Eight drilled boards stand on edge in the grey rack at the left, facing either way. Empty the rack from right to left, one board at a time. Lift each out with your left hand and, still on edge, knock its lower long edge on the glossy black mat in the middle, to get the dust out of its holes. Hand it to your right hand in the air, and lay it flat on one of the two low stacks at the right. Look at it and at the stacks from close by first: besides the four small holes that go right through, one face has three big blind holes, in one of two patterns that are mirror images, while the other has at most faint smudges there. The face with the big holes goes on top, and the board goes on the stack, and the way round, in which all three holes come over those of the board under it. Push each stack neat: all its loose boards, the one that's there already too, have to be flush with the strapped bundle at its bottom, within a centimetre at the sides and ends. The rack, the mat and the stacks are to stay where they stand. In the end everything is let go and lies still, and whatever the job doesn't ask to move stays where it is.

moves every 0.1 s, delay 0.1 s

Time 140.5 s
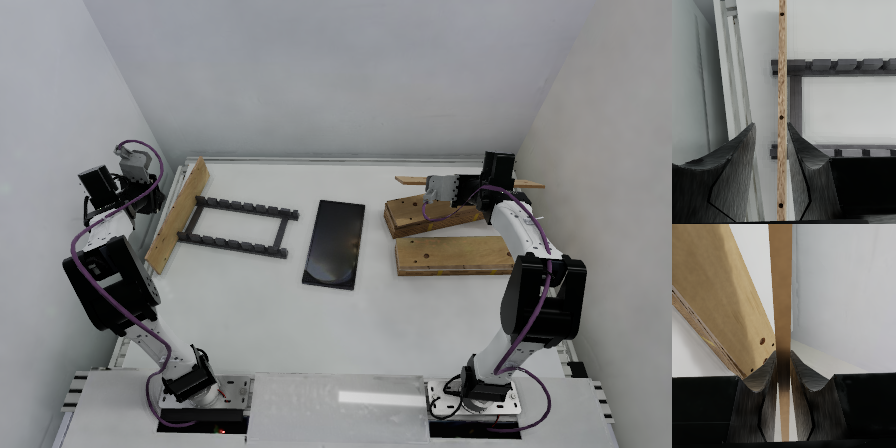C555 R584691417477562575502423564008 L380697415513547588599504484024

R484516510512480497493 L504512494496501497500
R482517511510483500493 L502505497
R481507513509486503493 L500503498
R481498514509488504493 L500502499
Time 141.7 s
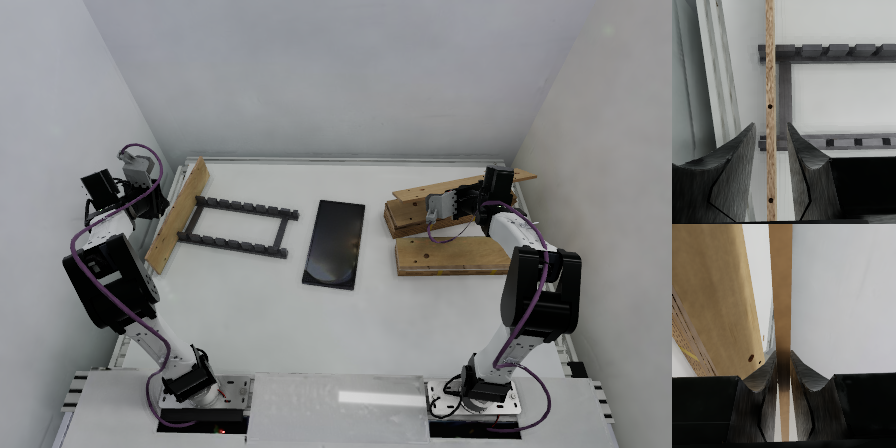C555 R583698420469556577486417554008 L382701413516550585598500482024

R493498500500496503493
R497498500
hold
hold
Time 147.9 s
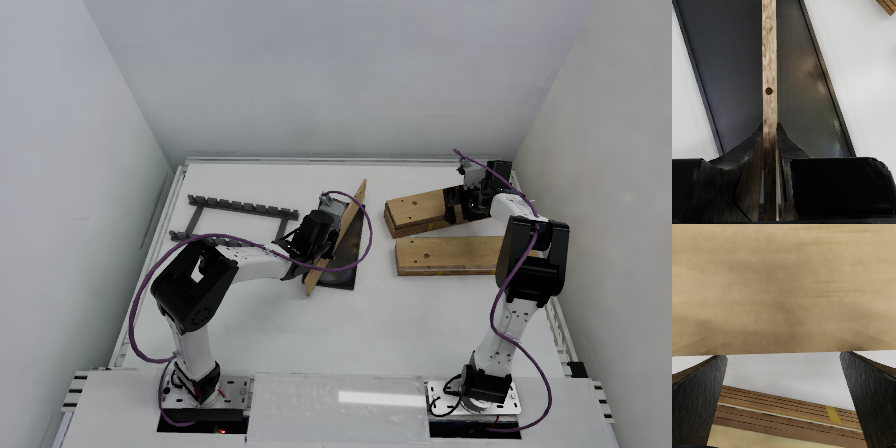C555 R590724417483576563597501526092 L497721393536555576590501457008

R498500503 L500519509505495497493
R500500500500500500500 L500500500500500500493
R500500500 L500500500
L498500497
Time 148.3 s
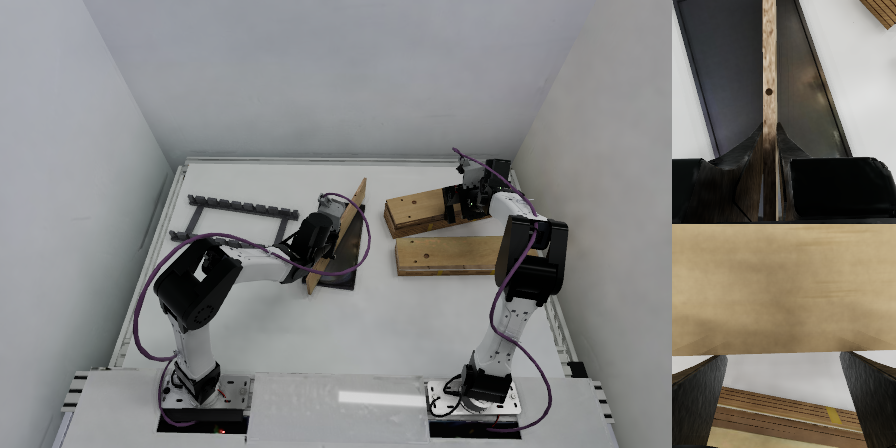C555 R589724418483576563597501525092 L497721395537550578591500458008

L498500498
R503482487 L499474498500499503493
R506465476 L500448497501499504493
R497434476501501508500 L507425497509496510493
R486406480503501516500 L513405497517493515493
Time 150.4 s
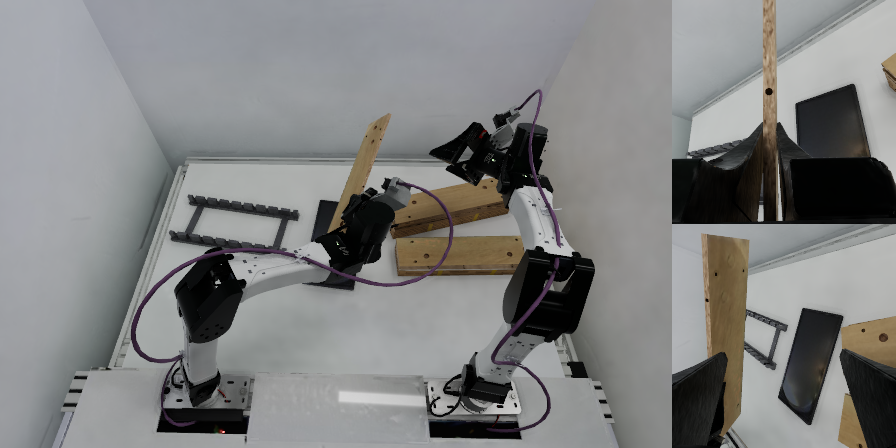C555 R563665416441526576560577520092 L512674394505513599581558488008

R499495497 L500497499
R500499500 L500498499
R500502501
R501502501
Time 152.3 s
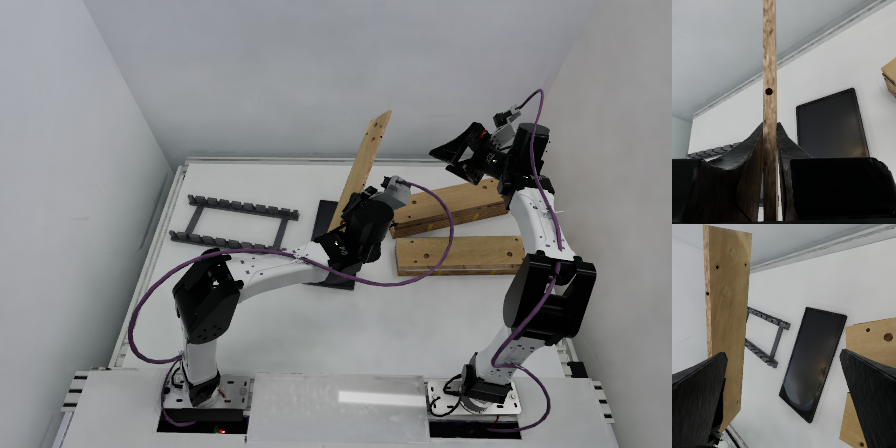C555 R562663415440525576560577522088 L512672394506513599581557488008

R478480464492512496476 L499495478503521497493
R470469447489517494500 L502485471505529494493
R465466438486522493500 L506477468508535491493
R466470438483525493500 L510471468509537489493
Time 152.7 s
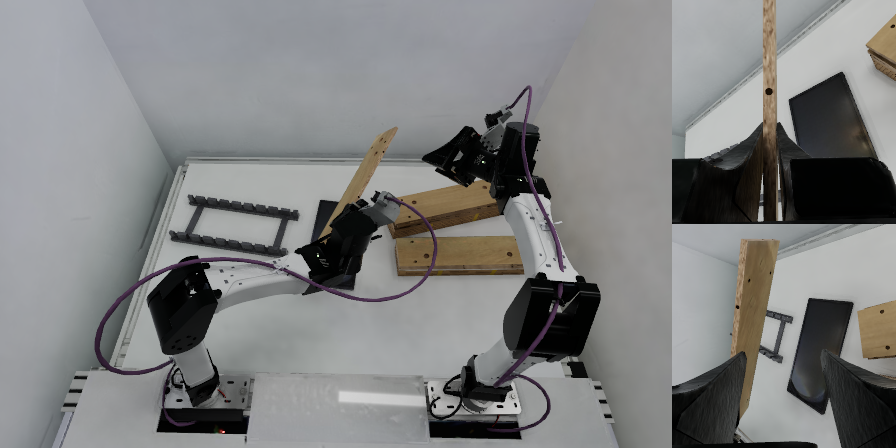C555 R553657405446532578565574515060 L508675387523515596576558472008

R469484446479530493500 L513474475509533489493
R472493454476533492500 L514479482507527491493
R472505462475537490500 L513486492506517494493
R473512466475539489500 L510491499504510496493
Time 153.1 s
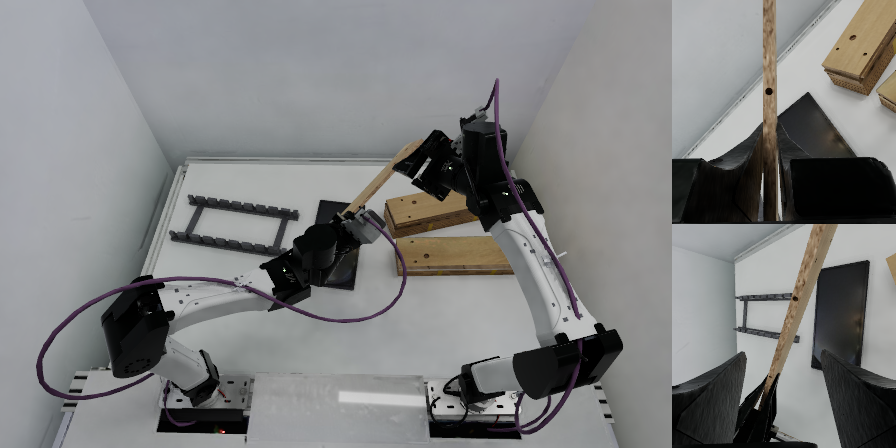C555 R534647387461546580571570495060 L509670377551509586570554453008

R480520478477539488500 L507493502504505496493
R488527485479537488500 L504493504504502496493
R505531501485530490500 L502493505504501496493
R516530512492523493500 L501492506503500496493
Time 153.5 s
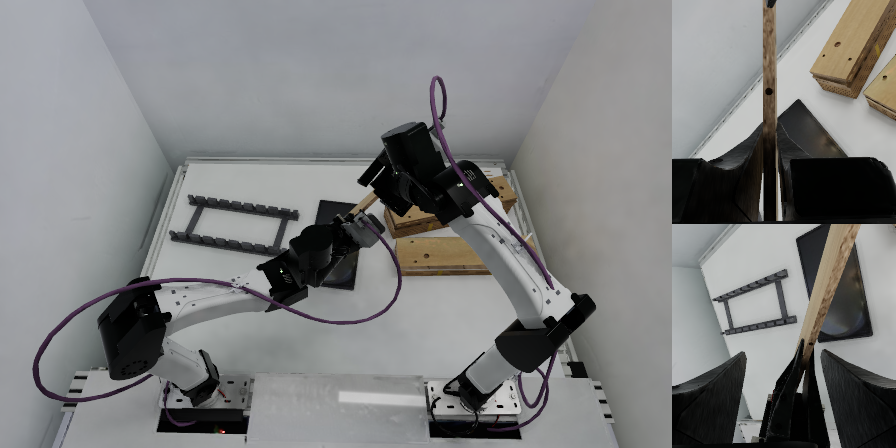C555 R518649378483565574573559466060 L511670376556509582567554449008

R521529521497517496500 L501492506503500496493
R516528528500512498500 L501494504502500497493
R511526530501509499500 L502496503
R507520530503507500500 L503500501
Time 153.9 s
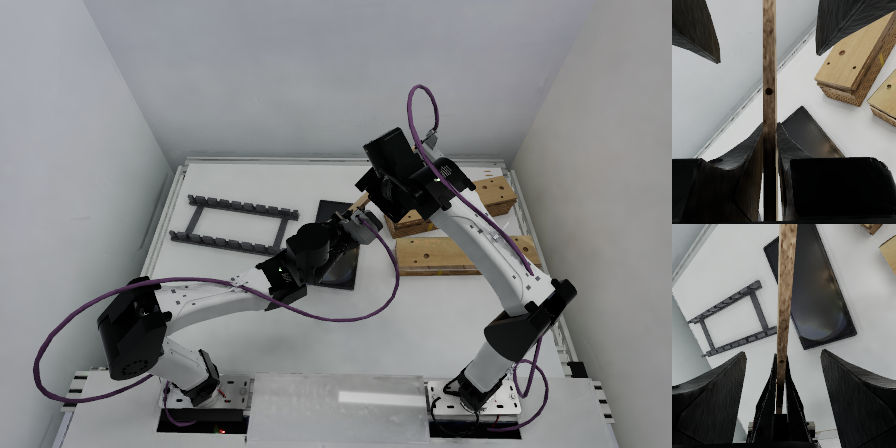C555 R521658381496570571572552453060 L510667377556505582569553450008

R504512524503506501500 L502502501
R503509518502505500500 L502504501
R504506513502504500500 L502504501
R506505511501504500500 L501504501
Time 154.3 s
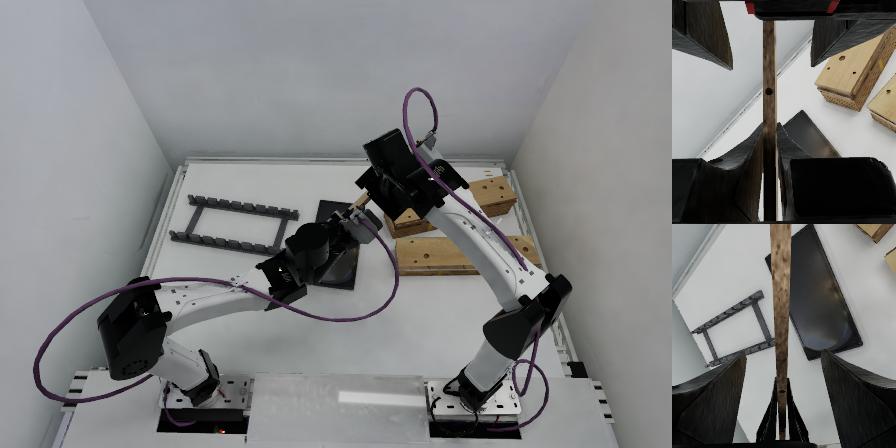C555 R520661385497569572570553452060 L511667377557503582569552450008

R506505509501504499460 L501503500
R507505508501504499460
R506506507500504499460
R505505506500503499478
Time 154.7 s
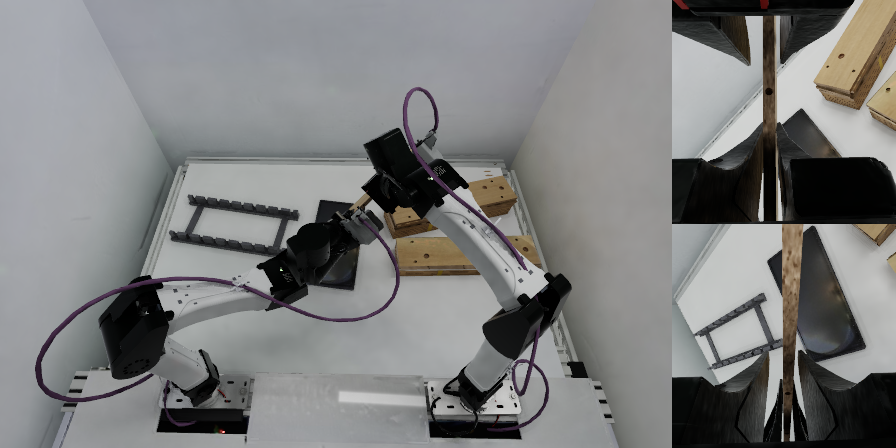C555 R521661387497569573569554452020 L511668377557504582569553450008

R504502504500502499483
R502500502501502500493
R502500502501501499493
R502500502501501499493
R502500502
R502500502
R502500502
R502499502
R502499502
R502499501
R502499501
R502499501
R502499501
R502499501
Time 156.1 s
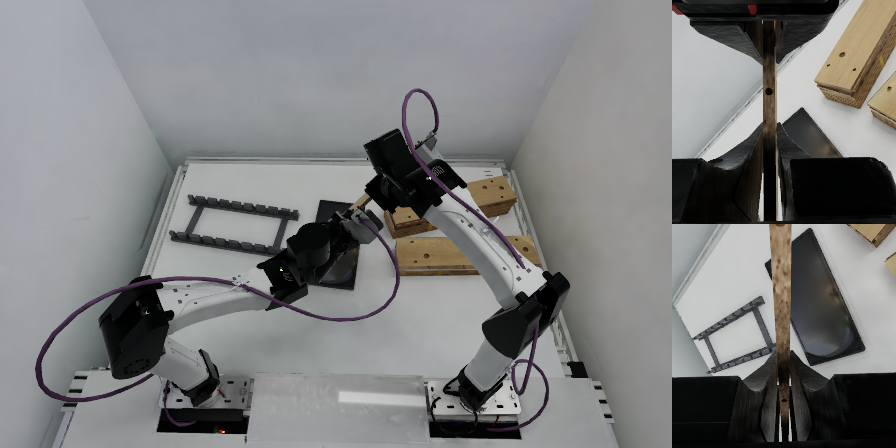C555 R521662387498569572569554451008 L511668378556505582569553450008

R502499501
R502499501
R502499501
R502500501
R502500501
R502500501
R502499501 L500500500500500500525
R502499501 L500500500500500500525
R502499501 L500500500500500500523
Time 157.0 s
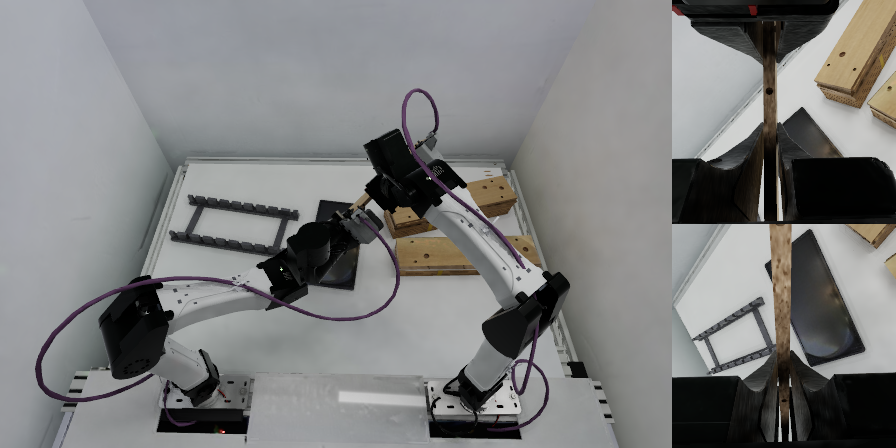C555 R522663388501568573569552450008 L511667378556505582569553450019

R494498497499498504493 L499504500
R489496494498496506493 L499506500
R488496493498496506493 L499506500
R489496493498496506493 L499506499
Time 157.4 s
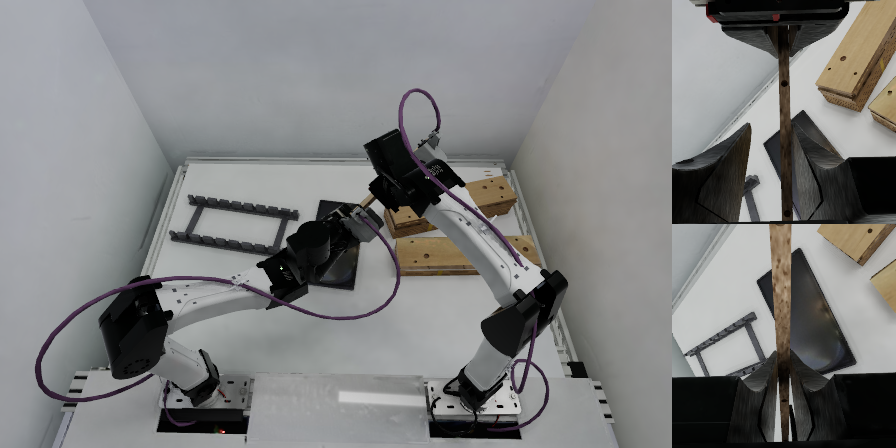C555 R525663389506567574570550449008 L511666378556504582569553450031

R490496494498497506493 L497498488
R492495495499497505493 L495490476
R506501495500501507493 L482481470499497501492
R520507495501505509493 L470475468499493501492
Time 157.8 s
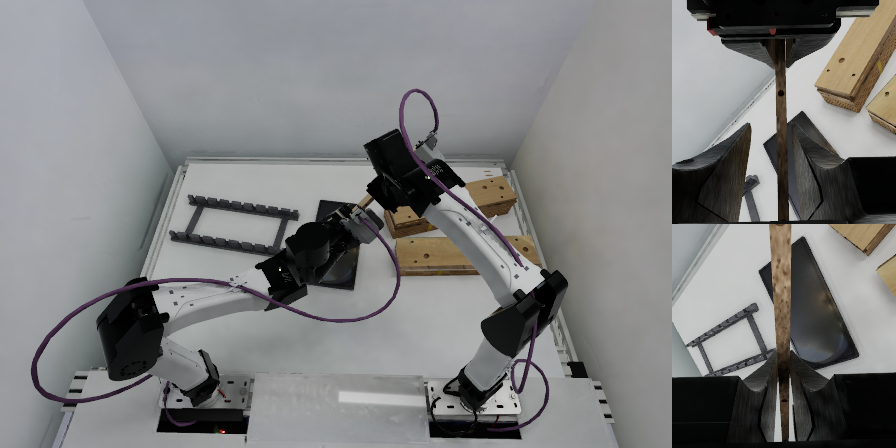C555 R523664388500569572570551450008 L511662373558502582569552450031

R544519494502512513493 L450487498498485502493
R562523496504517517493 L438503527497478505500
R571524499507520521493 L434519547495475507500
R569522502511519522493 L431527556494474508500
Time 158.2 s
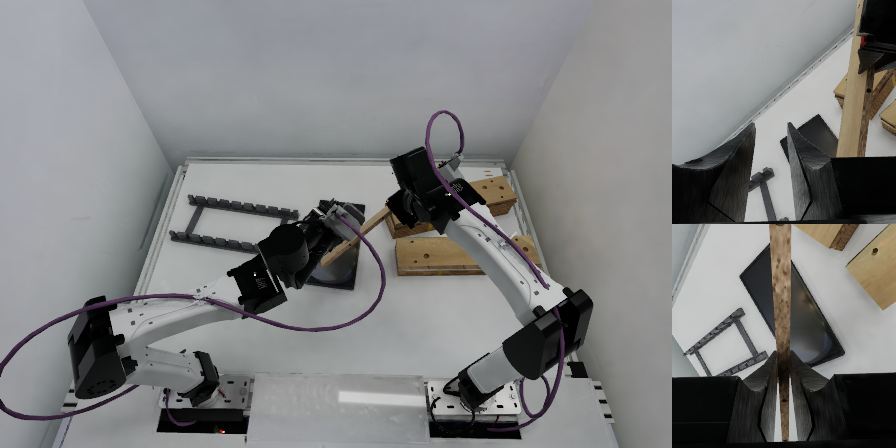C555 R537674384503572569559554441008 L499652373548497588577549460024

R565523504514518522493 L446525544494480507500
R562524506515516521493 L461523532494486506500
R562524507517515520493 L481522518494492506500
R562522508518514519493 L493520510495496505500
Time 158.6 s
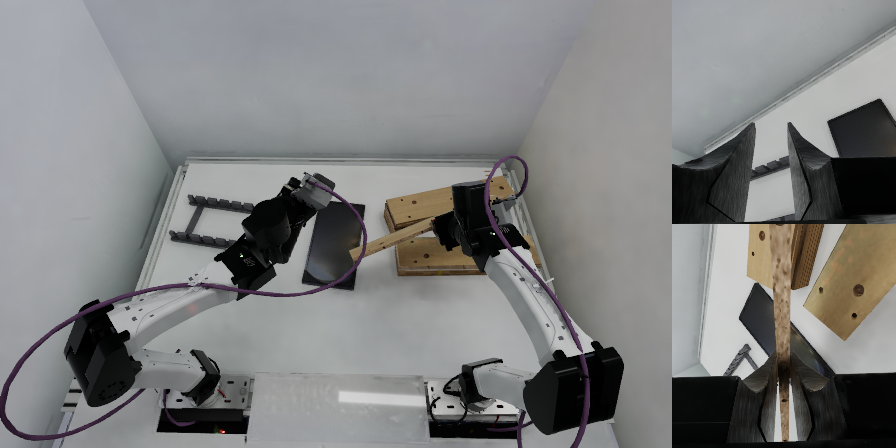C555 R562686380507569572534566433008 L481654387528499596583551477024

R556517508519511516493 L499517505495498504500
R549512508520509513493 L499515504496499504500
R539506510520505509493 L499514503496499504500
R533503510519503507493 L499514503496499504500
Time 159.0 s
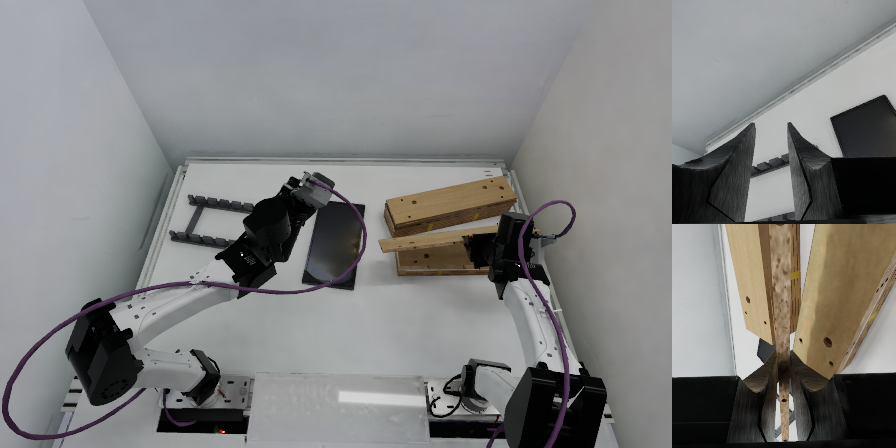C555 R582697378513563576510576435008 L481655388527500596583551477024

R529500509517502504493 L499513503496499503500
R527499509516502503493 L499511502497499503500
R522500508514501502493 L499506501
R519502507512500501493
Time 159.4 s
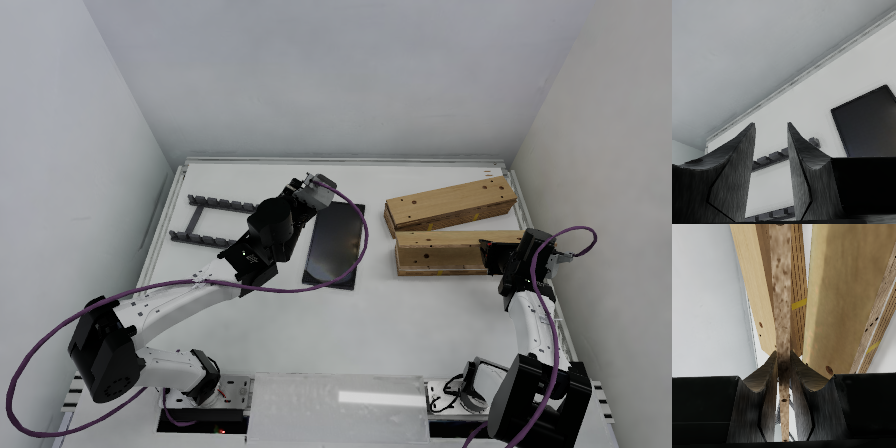C555 R593701378515555582501583444008 L481658389526504596581553476024

R511499506509499500493
R505495506508498500493
R500493506506497499493
R499495505505497499493
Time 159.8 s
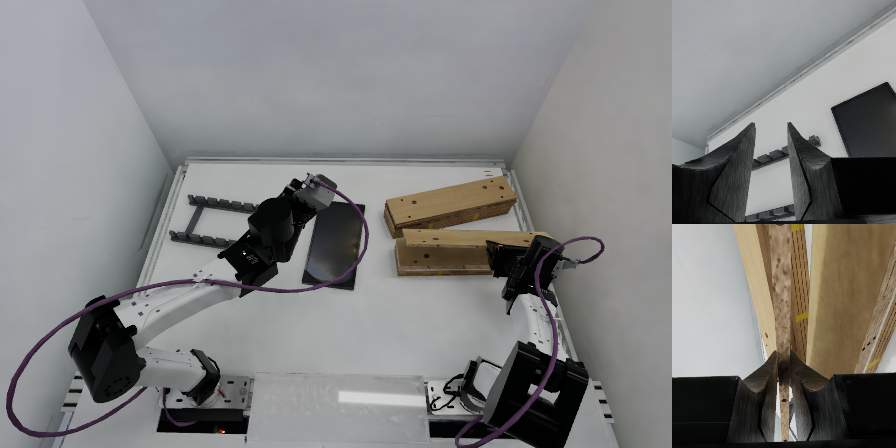C555 R597702378516551584499586448008 L480659389526505597581554476024

R500498503504498499493
R500498503504498499493
R500499502503498499493
hold
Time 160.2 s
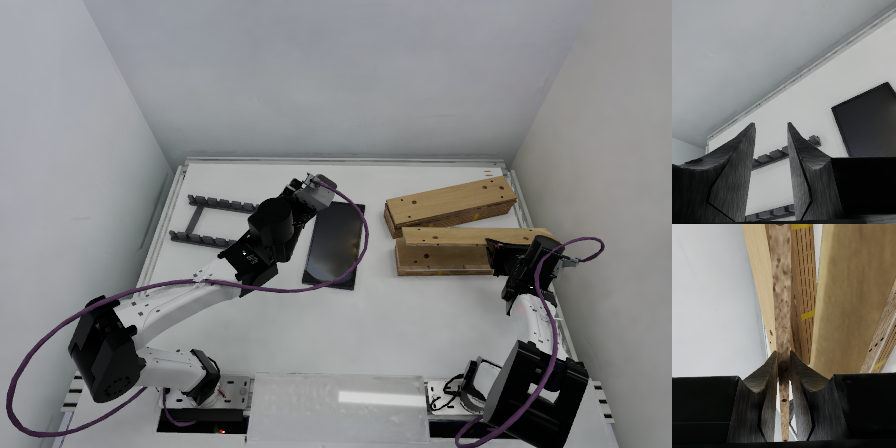C555 R596701379515549586499587451008 L480659389526505597581554476024

hold
hold
hold
hold
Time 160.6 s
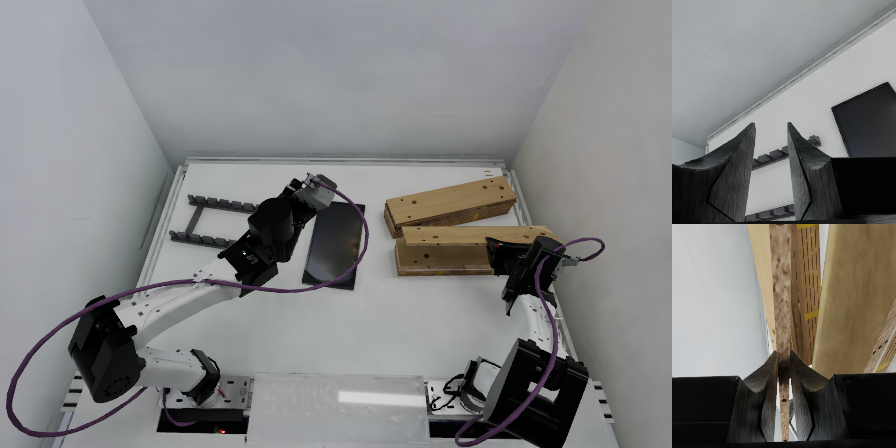C555 R597701379514547587501588452008 L480659389526505597581554476024

hold
hold
hold
R500508499499501501493 L500499500500500499540
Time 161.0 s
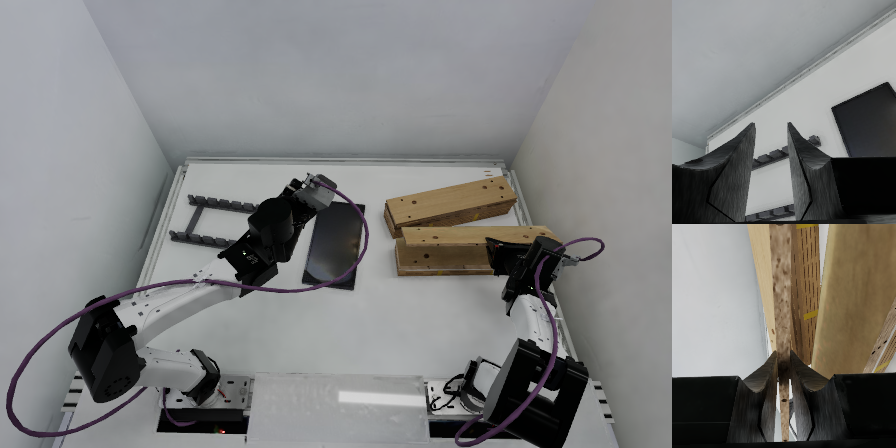C555 R596701379514547587501588452008 L480659389526505597581554476024

R498515499498500502493 L500499500500500499540
R499521499 L500499500500500499540
R499522500 L500499500500500499530
R500519502 L500499500500500499526
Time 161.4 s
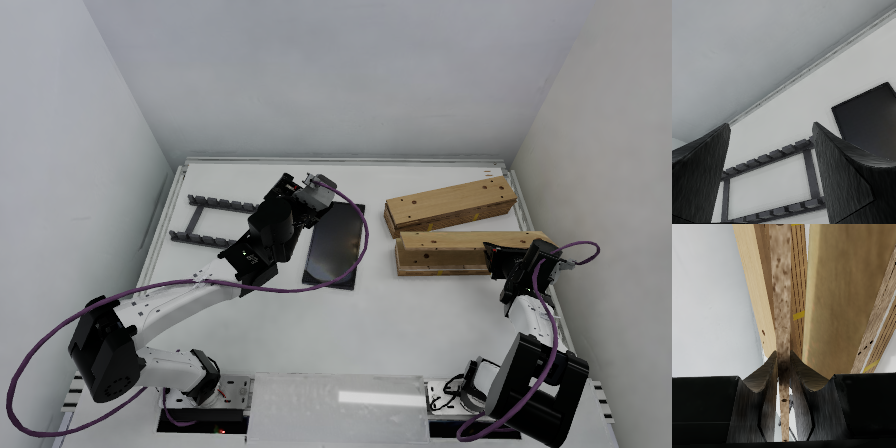C555 R596706378514550585500586449008 L480659389526505597581554476071

R501515503 L500499500500500499515
R501513505504500499493
R501512505504500499493
R501512505504500499493
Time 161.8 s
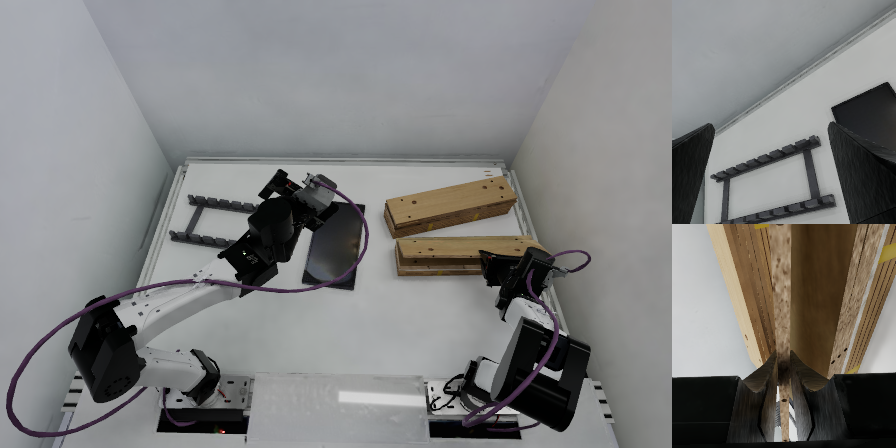C555 R596714378513552585499585448008 L480659389526505597581553476091

R501514504503500500493
R500511502
R500510500
R500509497498502501540
